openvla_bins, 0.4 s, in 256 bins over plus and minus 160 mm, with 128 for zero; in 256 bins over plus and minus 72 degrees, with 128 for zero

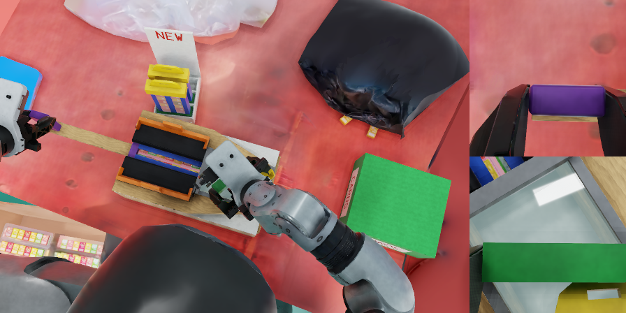R -7 36 690, -36 -21 91, 75 -64 15, 73. L -347 -69 698, 17 -40 90, 96 29 -5, 34. Camera 788, 0 -25 -97

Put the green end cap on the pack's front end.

152 127 99 128 127 118 198 137 132 127 127 128 127 74
